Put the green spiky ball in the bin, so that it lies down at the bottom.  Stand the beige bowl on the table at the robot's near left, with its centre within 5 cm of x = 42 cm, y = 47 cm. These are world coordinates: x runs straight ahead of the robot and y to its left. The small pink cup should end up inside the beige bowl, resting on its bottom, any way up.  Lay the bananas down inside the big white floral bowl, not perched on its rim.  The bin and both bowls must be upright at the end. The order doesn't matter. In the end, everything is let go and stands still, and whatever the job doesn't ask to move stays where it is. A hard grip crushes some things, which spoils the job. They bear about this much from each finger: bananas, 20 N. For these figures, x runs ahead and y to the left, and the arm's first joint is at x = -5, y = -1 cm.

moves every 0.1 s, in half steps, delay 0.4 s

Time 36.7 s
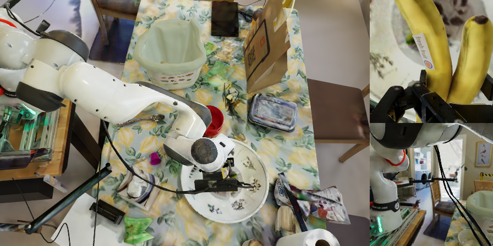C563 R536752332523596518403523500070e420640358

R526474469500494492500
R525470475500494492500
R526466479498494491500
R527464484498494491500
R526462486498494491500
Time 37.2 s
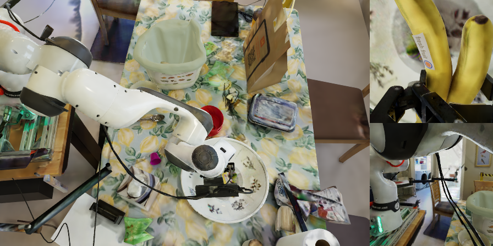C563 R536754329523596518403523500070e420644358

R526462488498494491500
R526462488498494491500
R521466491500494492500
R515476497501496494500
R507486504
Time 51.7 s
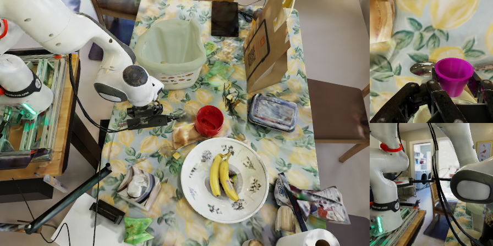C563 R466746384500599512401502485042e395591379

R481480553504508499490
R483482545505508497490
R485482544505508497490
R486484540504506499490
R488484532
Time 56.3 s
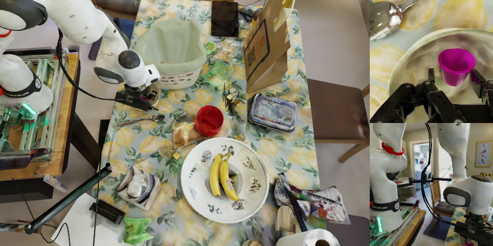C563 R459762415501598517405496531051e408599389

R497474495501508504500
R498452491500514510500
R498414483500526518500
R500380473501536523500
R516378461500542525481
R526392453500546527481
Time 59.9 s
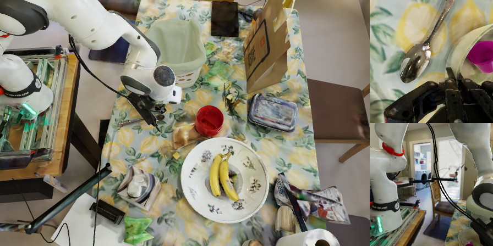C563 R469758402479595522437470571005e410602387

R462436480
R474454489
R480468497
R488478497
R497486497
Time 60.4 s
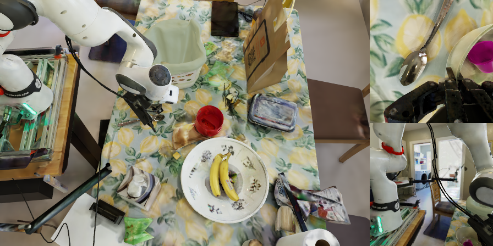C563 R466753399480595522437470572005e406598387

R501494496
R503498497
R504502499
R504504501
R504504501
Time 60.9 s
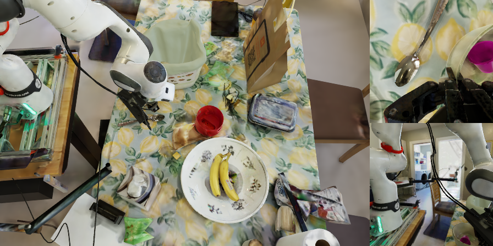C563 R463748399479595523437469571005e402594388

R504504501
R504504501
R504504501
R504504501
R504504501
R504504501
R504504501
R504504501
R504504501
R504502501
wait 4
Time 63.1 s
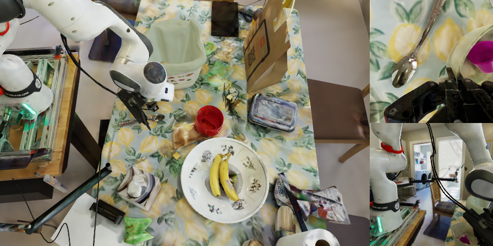C563 R461749400478595524438468571005e401593388

R416462556493508494495
R425460562493508494495
R432458566491510496495
R440458568491510496495
R448458570489518495495
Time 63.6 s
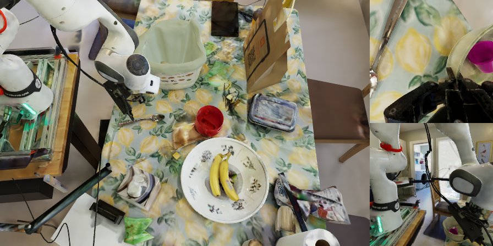C563 R448748411479594527441466573005e396589391

R456458572489526493495
R464462561489528493495
R469462560489532493495
R475462560487536495495
R479462561487536495495
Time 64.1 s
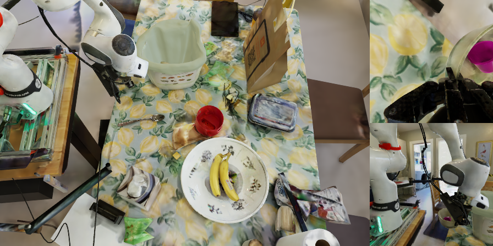C563 R438742427480594527446466577005e387583399

R484460566487536493495
R487460569489534493495
R491460572489534493495
R495462573489534493495
R498462576491532494495
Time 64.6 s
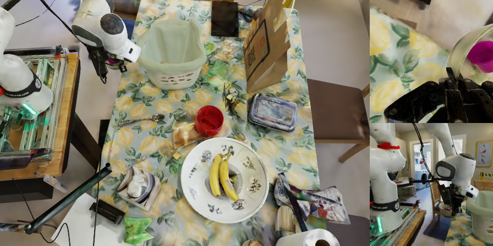C563 R433737443485595528462469587005e379580405

R501462579491530494495
R507464580492532492495
R511468583492532492495
R510470585492532492495
R514476588493534494495
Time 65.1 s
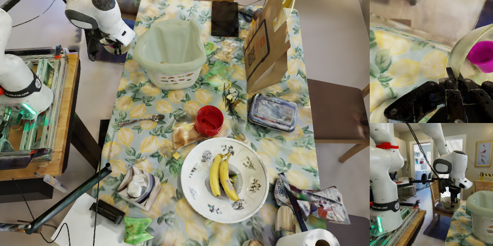C563 R431731459490596526479472594005e372579410

R515484592495536495495
R518492589498536493495
R519510589501532494495
R523526590503530495495
R528536589507528496495
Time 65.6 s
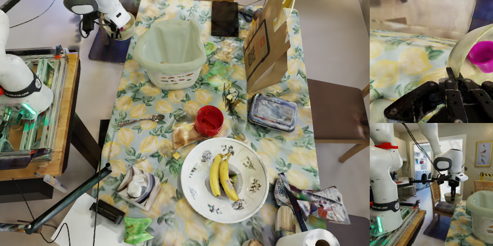C563 R431726475497597523497477597005e371579413

R535558576509530496495
R538576563511534497495
R540582549509532496495
R544586548509530496495
R548582549510528494495
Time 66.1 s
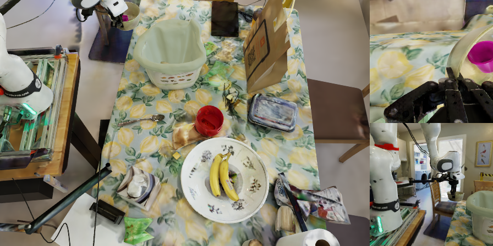C563 R432727491503597523515477596005e378582417

R549574551508526494495
R540552541506518493495
R538538540506514493495
R538524538506510493495
R539516536506510493495
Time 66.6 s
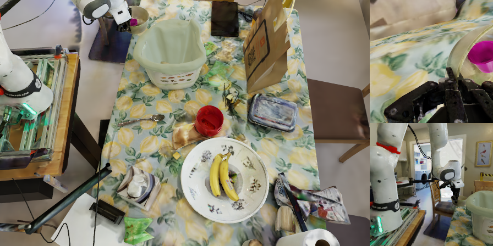C563 R438741499508596526533473590005e390591428

R536514531505510495495
R532512528503508495495
R527512525503508495495
R523510522503508495495
R520508519503506495495
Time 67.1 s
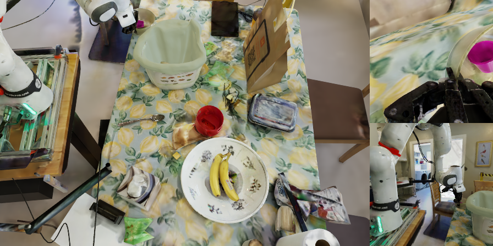C563 R443749504510596527539471587005e395599435

R520508519503506495495
R519506517503506495495
R516504512503506495495
R512500509503504495495
R511498507501504494495
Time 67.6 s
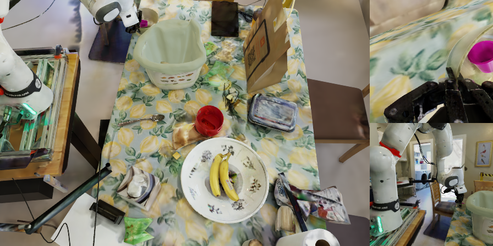C563 R446751508511595528542470586005e397602438

R509496506501504494495
R509496506501504494495
R505496505
R503498503
hold
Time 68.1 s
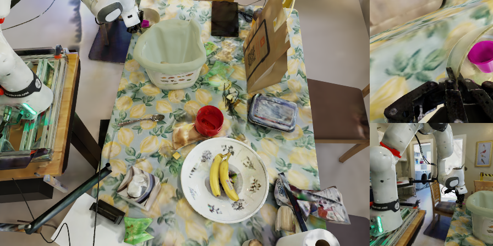C563 R448752509512595528543470585005e398604439

hold
hold
hold
hold
hold
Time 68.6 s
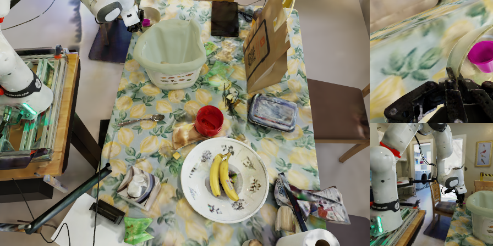C563 R449752510514595528544468584005e397604441

R504508501
R511518505
R517526506
R520530509
R520530509
R518530509
R515522508
R511512505
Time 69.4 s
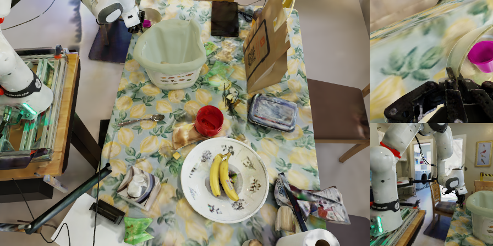C563 R450753510514595528544469584005e398605441

R509506504
R508500502
R506500501500496500540
R506500501500496500540
R504502499500496500540
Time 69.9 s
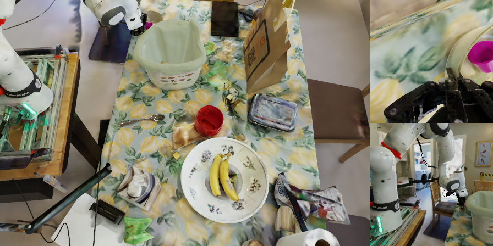C563 R451758511515595528545469584005e400609443

R499504496498496501540
R496508493498496501540
R493508494498496501540
R493506496497498503540
R493506496499498504537
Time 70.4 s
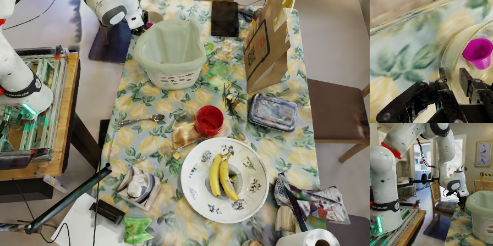C563 R453757512516595529544467583029e400609443

R494502499500500502528
R496500499500500502519
R496500501500500500511
hold
hold
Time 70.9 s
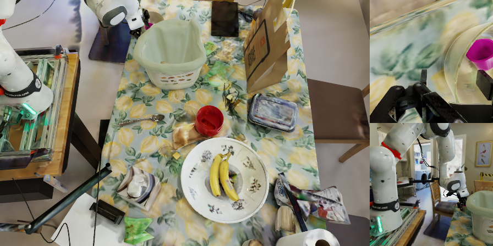C563 R453758511515595528543468584073e401609443

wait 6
R494478492
R489456485
R461434476
R433418469
R421426468
R427440472
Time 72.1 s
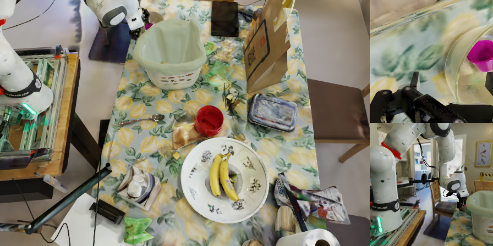C563 R452758511514595528543469585088e400609442

R440456475
R453468480500506500500
R467474484502506500500
R474476488502508500500
R480478491502508499500
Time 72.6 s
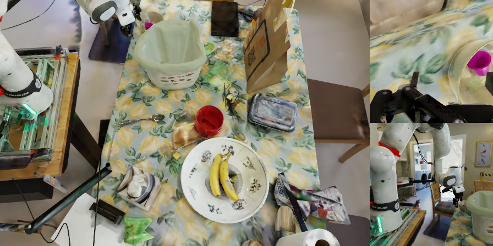C563 R442749508513595528541469586088e394600439

R482478491502508499500
R481478493502506499500
R483480494502506499500
R489480495502506499500
R495482497502506499500
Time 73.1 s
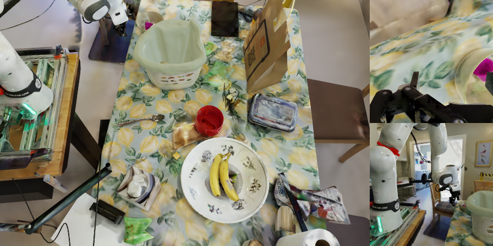C563 R436747506513595527541470586088e390597438

R499484498502506499500
R500484498502508499500
R500486500502508499500
R500486500502506499500
R500488498
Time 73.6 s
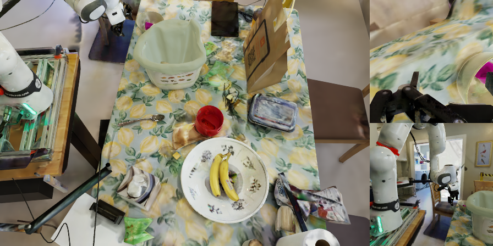C563 R434746505513595527541470586088e389595437

R501490496
R501496496
hold
hold
hold
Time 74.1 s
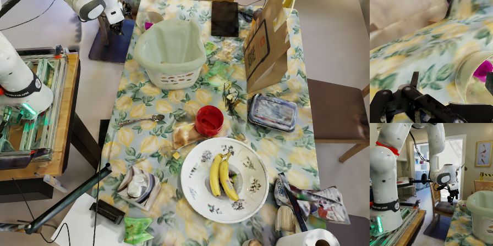C563 R433744505514595528543469585088e388595437

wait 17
R503500503
R503498503
hold
hold
hold
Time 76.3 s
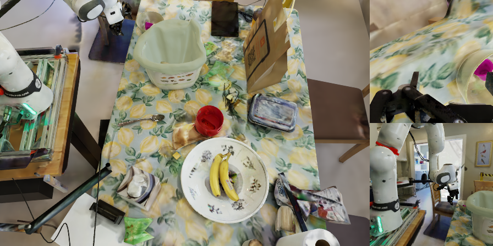C563 R433744505514595528543469584088e387594437

hold
hold
hold
hold
hold
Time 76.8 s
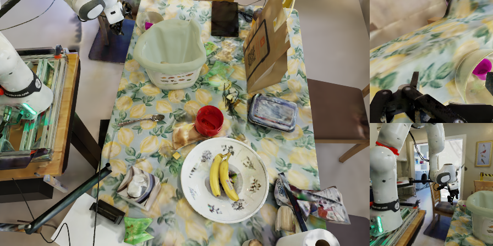C563 R434744505514595528543468584088e387594437

done
